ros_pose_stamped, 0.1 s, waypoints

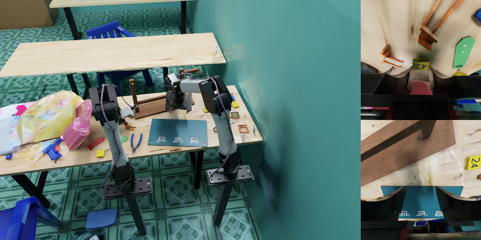R 414 -50 54, 47 -7 -88, -18 -98 -2, 87. L 367 329 25, 5 -1 -100, -98 -20 -5, 40. Camera -539 74 974, 69 -10 -72, -14 -99 0
right_pose: {position: {x: 0.4142, y: -0.0497, z: 0.0544}, orientation: {x: 0.965, y: -0.089, z: 0.245, w: 0.015}}
right_gripper: {position: 0.0870}
left_pose: {position: {x: 0.3666, y: 0.3293, z: 0.0249}, orientation: {x: -0.773, y: 0.634, z: -0.024, w: 0.012}}
left_gripper: {position: 0.0397}

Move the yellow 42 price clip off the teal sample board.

right_pose: {position: {x: 0.4136, y: -0.0505, z: 0.0537}, orientation: {x: 0.965, y: -0.092, z: 0.246, w: 0.014}}
left_pose: {position: {x: 0.3557, y: 0.3254, z: 0.0163}, orientation: {x: -0.774, y: 0.634, z: -0.004, w: -0.001}}
left_gripper: {position: 0.0268}
